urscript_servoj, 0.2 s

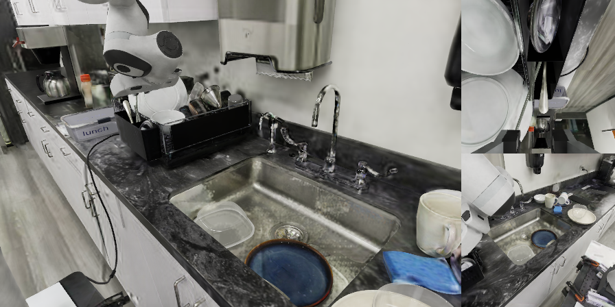R joints 4 25 36 -110 78 154 110, 543 444 405, 15 83 -54, -99 17 0, 24. Camera 48 -389 617, 66 61 -43, 66 -75 -4
servoj([0.0672, 0.4422, 0.6225, -1.9258, 1.3531, 2.6906, 1.9188])
rq_move(176)

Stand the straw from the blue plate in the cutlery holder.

halt
